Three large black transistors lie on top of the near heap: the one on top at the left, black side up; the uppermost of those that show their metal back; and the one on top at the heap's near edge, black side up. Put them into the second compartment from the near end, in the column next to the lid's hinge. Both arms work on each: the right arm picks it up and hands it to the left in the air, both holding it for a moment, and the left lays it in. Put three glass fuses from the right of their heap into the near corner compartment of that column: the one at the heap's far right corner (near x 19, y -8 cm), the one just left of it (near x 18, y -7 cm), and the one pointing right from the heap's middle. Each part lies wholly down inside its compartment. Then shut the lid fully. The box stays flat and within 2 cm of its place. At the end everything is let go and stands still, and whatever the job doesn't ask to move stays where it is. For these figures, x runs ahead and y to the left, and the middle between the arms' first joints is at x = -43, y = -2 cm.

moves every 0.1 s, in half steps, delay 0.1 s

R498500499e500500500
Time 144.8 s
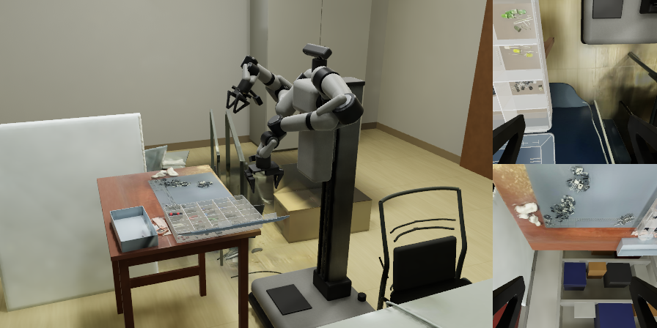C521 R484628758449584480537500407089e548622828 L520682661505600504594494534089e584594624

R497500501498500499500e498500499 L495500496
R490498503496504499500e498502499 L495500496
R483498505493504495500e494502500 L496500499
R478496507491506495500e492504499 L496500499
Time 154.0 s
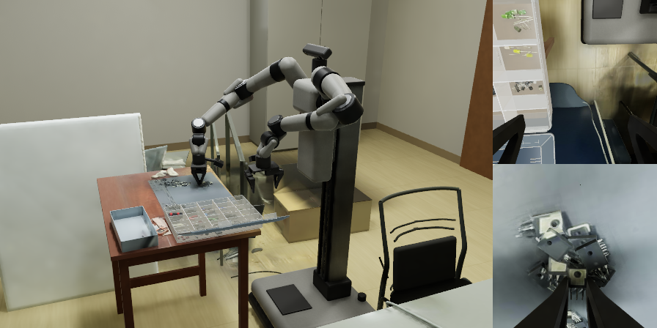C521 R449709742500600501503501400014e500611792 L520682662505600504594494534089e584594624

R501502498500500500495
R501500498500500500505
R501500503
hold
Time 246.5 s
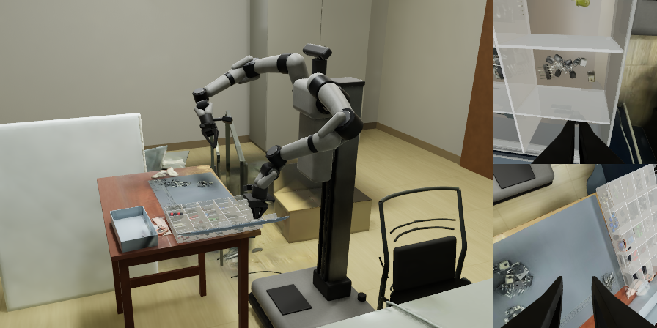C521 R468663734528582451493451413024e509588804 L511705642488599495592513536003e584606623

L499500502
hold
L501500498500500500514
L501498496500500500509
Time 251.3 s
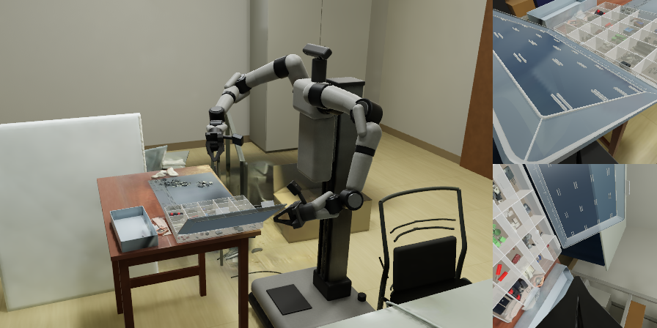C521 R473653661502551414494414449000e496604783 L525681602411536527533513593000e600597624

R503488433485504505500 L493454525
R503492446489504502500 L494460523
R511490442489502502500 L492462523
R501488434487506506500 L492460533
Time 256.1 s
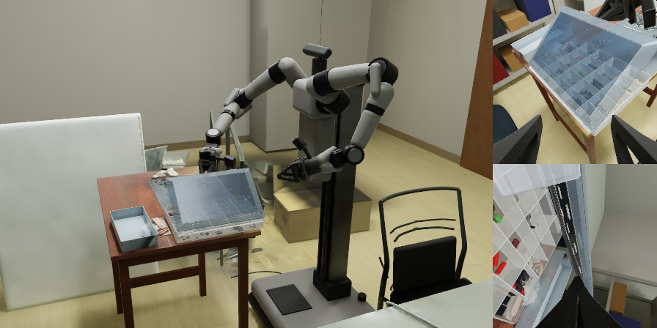C521 R462672664492535406499406465000e498620781 L531654630411537526532514594059e613567640

R500554523e511542506 L504498500
R502556518e514548503 L504498500
R503564514
R505548508
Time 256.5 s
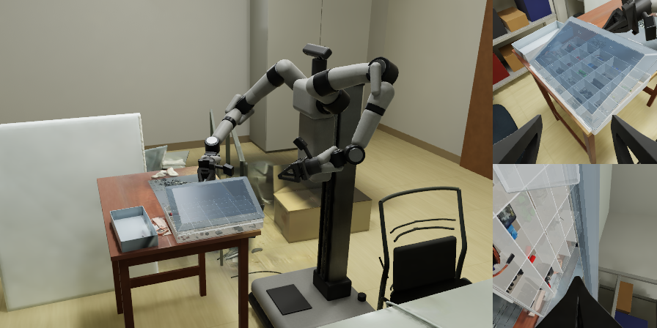C521 R460683670492535407500406465000e500627781 L532654630411537526532514594059e614567640

R509544505
R506542500e514544490
R502544501e517550489
R514554503500500494500
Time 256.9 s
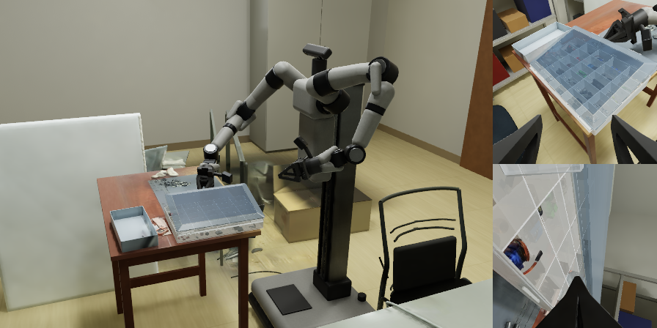C521 R458692672492535407500406465000e501633779 L532654630411537526533514594059e614567640

R517540500
R512522496
R504510500e511524498
R501504503e513526505
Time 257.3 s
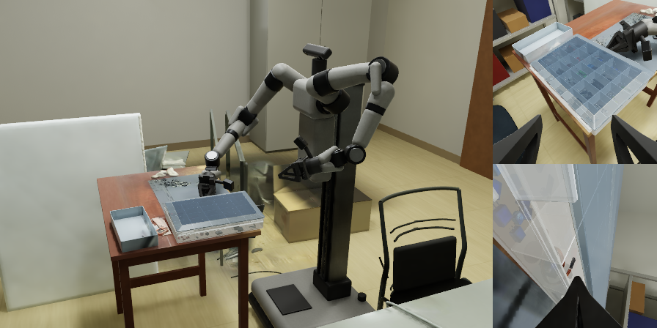C521 R459700674492535407498406465000e503639778 L532654630411537526533514594059e614567640

R503508514
R506506519
R496490533
R488474545e508496541
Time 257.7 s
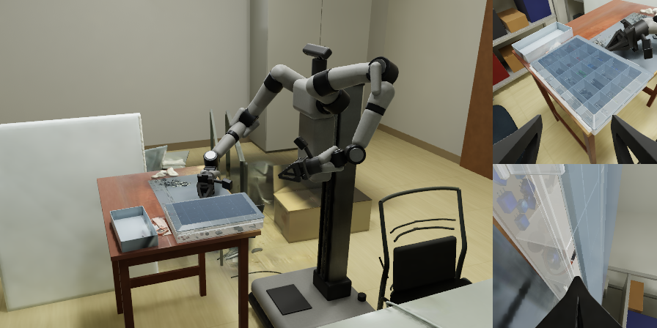C521 R459700677492535407498406465000e505640780 L532654630411537526533514594059e614567640

R493460555500498500540e513492558
R506462560503498499540
R515476552503498497540
R515478552503498497530
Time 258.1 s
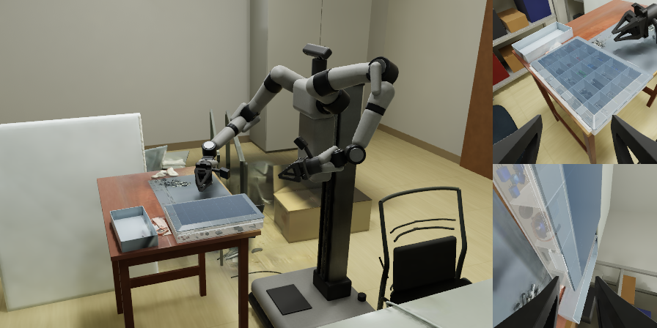C521 R456690687492534406499406466036e506637790 L532654630411537526533514594059e614567640

R514470550503498497517
R511470547503500499507e517482547
R507484528e517500530
R511494523
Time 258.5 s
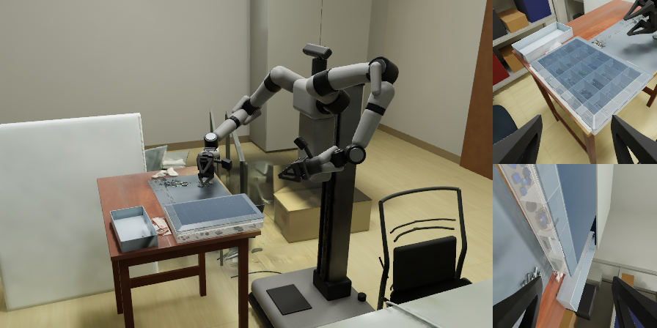C521 R457684696492534406500406466059e508632799 L532654630411537526533514594059e614567640

R517496523502498494500
R513490524
R510492519
R510490512e510502514
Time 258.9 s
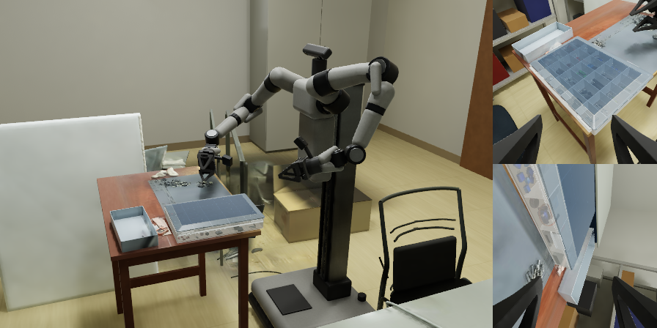C521 R458682700491535407498406465059e510630803 L532654630411537526533514594059e614567640

R509490510e510508512
R507498509
R512504509
R511498506
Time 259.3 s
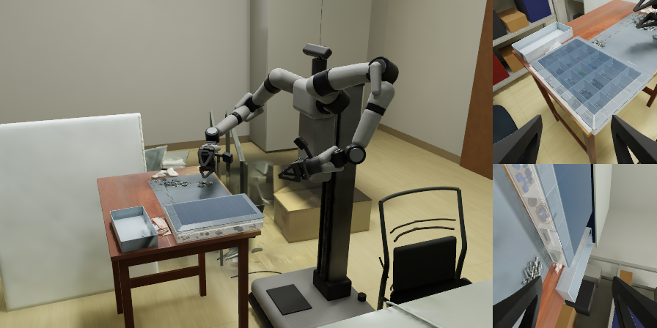C521 R458680702492535407499406465059e512630806 L532654630411537526533514594059e614567640

R509496505
R508496507
R508498503e509510505
R508500501e508512503
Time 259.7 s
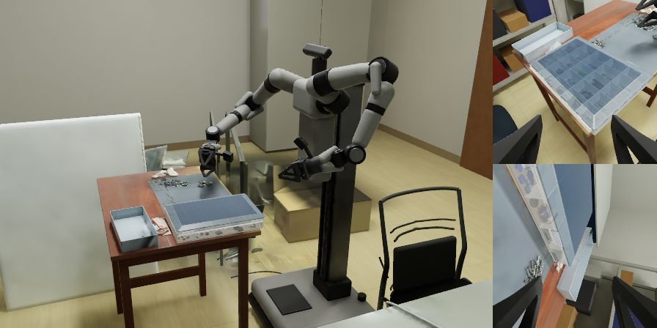C521 R459679704492535407499406465059e512629807 L532654630411537526533514594059e614567640

R509506499
R512506496
R511506498
R511506498
R510504497
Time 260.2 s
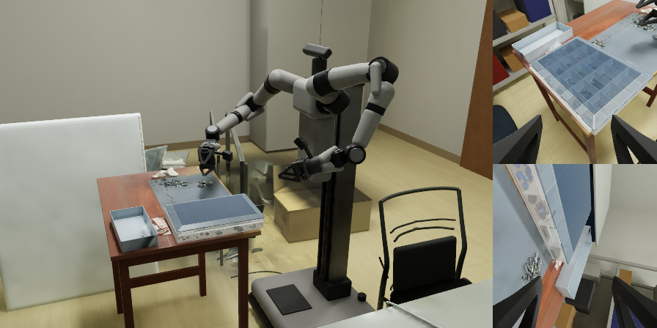C521 R458678704492535407499406465059e513630807 L532654630411537526533514594059e614567640

R505502498
hold
hold
hold
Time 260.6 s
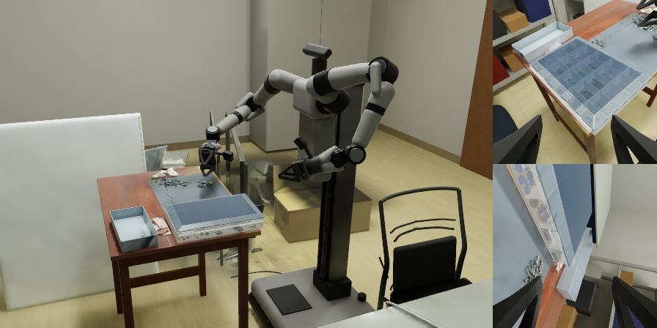C521 R459679704492535407498406465059e513630807 L532654630411537526533514594059e614567640

hold
hold
hold
hold
